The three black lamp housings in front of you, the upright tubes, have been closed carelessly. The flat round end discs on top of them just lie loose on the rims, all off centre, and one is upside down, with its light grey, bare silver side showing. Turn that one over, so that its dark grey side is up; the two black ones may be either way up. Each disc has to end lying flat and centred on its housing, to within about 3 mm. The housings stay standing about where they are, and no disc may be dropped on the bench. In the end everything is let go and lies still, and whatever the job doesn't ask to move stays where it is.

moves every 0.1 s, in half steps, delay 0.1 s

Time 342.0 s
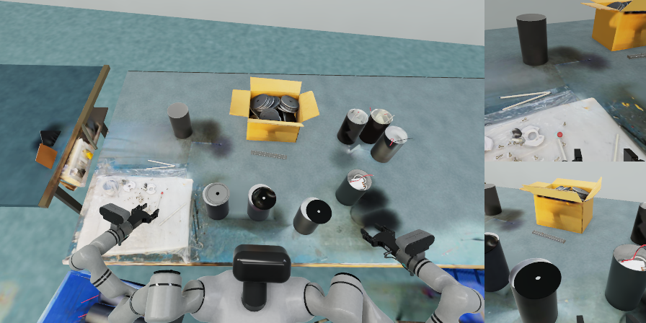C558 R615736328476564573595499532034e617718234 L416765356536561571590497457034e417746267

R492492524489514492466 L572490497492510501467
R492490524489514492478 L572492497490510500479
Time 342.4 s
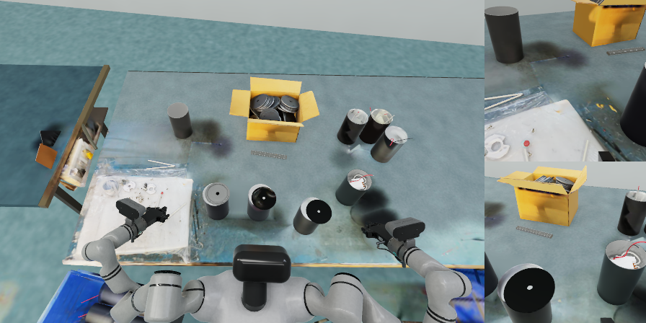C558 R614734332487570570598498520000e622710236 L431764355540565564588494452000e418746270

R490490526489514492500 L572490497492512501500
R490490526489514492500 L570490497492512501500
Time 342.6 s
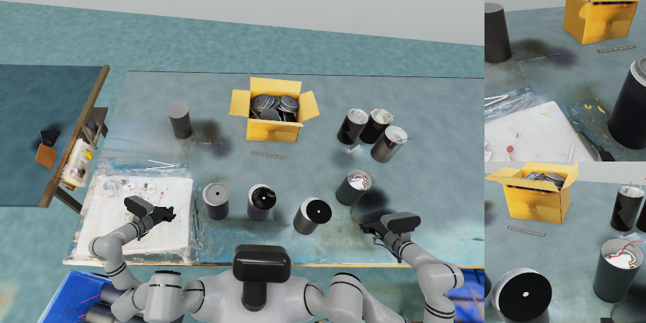C558 R613733334491573568599498515000e624706237 L437763355541567562586493450000e418746272

R491492522491514491500 L570488497492510501500
R489494520491512491500 L570488497492510501500
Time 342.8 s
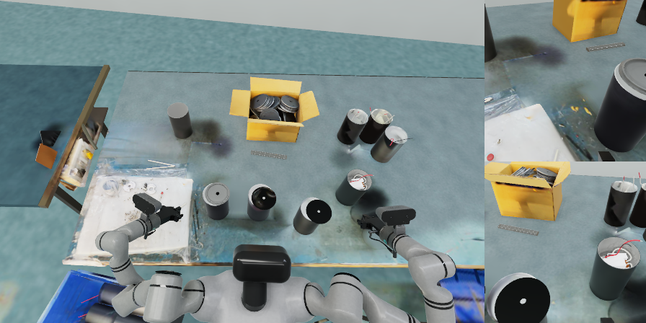C558 R612732337498576565600497508000e627697241 L446762354544569557584490447000e418746277

R489496520489512492500 L570490497492512503500
R489500520489514492500 L568490497492510503500e486482539
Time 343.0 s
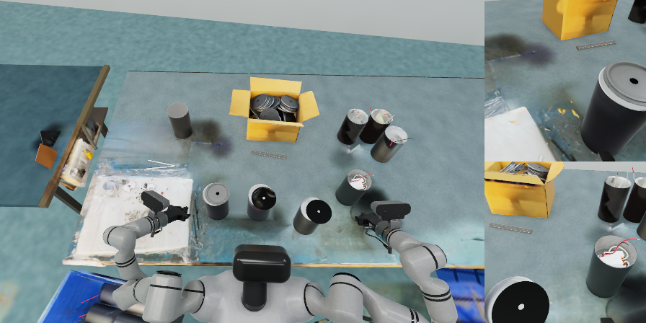C558 R610732339502579562600495502000e628690245 L453761354546571553582489444000e418745281

R489502518490514489500 L570488497492510501500e484476539
R488502516490512489500 L568486497492512503500
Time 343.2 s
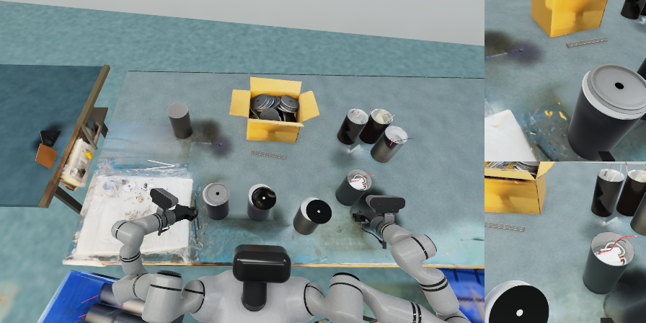C558 R609733341508581558600493496000e629682250 L460760353547573549581487442000e417743285

R490504514489512492500 L570486497492512503500
R490508512489512492500 L570488497492510501500
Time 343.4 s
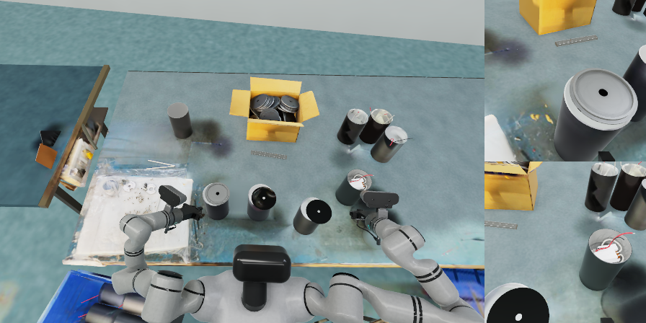C558 R608734342513583554599491491000e628673255 L468759353548575545579485440000e417742291

R488508512491512491500 L570488497494510501500e503472554
R487510508491514491500 L571488499494512501500e503468554
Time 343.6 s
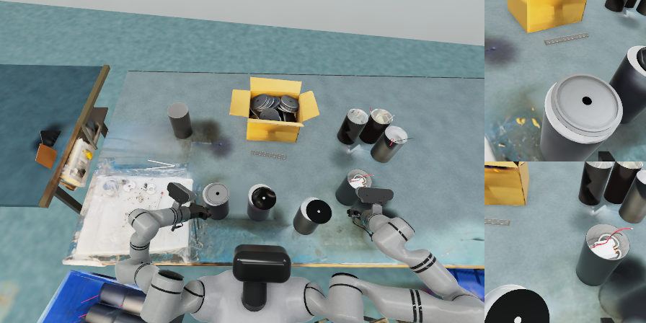C558 R607735343517585550598489486000e624664260 L475758352550576541577483438000e418739297

R487514506489514492500 L569486499494512503500
R487516506489514492500 L571486499492510501500
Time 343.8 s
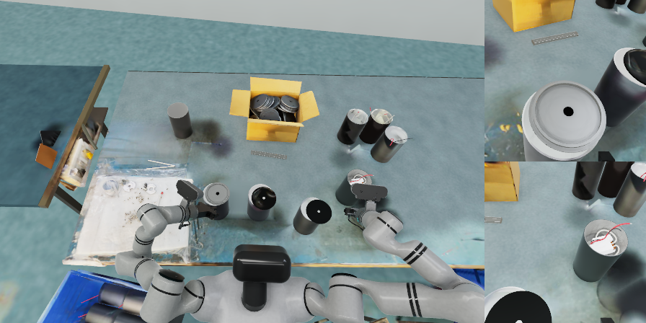C558 R605737343521586545597486480000e617653264 L482757352551578537575482436000e419736303

R488518504491514491500 L572486497492510501500
R490526500489514492500 L574488496492510501500e527466556
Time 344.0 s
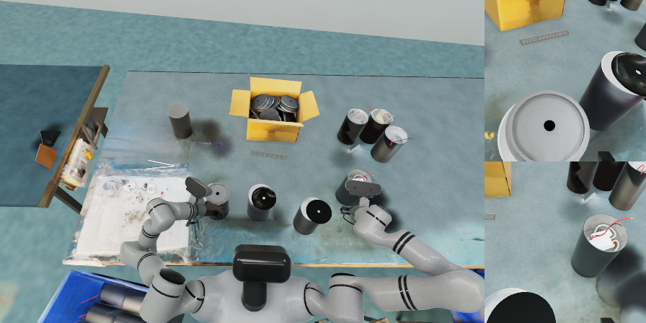C558 R604738344525587542596484476000e608644269 L489756352552579533573480435000e423734309

R491528495487516492500 L572488497492512501500e526464550
R489528498487516494500 L568486497492512501500
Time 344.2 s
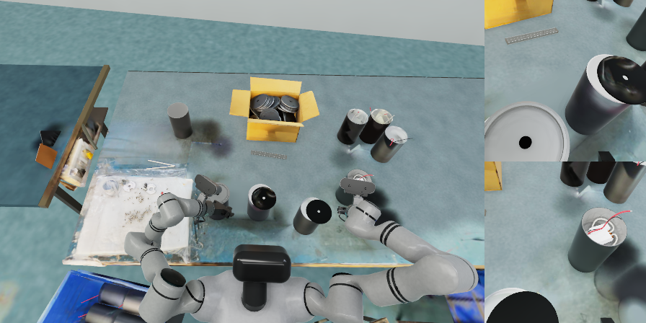C558 R602741344529588537594481471000e598638275 L496755351552580528570478432000e426730314

R489530498487516494500 L572486495492510499500
R491528495489514494500 L570488495494510499500
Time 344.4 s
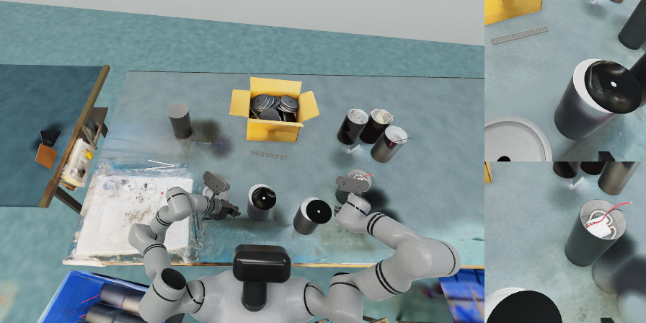C558 R601744344533589531591478466000e591636282 L503754351553581524568475431000e430728319

R495518497493508495500 L544492497496506501500
R495516497493508497500 L536494498496504501500
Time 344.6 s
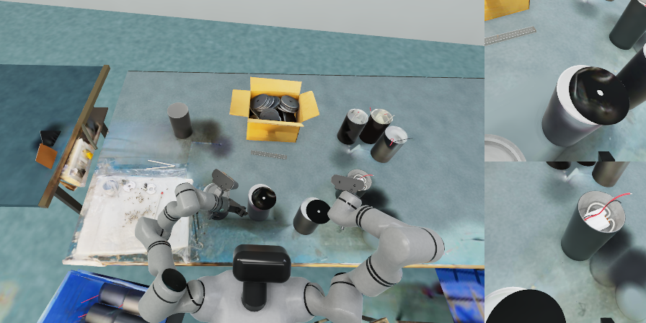C558 R601746343536589527590475464000e586635286 L509753350554582521566474430000e434726321

R492516499493508497500 L534494499496504501500
R494514499495508497500 L536494496496506501500e517482516
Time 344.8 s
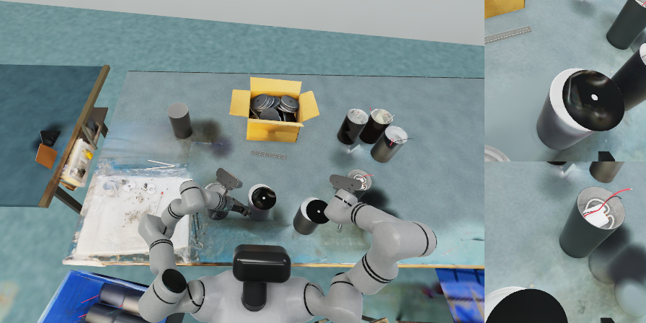C558 R599748343537590524589474462000e583636289 L512752350554582519566473429000e436725323

R498510498496506499500 L528496498e512484512
R496510499496504499500 L520496499498504500500
